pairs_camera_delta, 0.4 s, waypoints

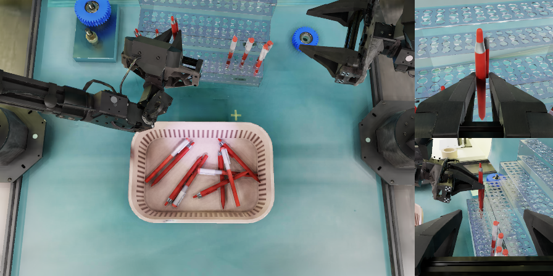R 178 -186 581, -96 -24 15, 27 -94 20, 63. L -66 -211 682, 25 -87 43, 96 26 -3, 11. Camera 793, 2 -21 -98

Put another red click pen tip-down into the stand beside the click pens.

R: position x=+0 y=+0 z=+0 rotation rx=+0.0 ry=+0.1 rz=+0.0 grip=+1 | L: position x=-2 y=-4 z=+10 rotation rx=-0.2 ry=+0.3 rz=-0.1 grip=-11
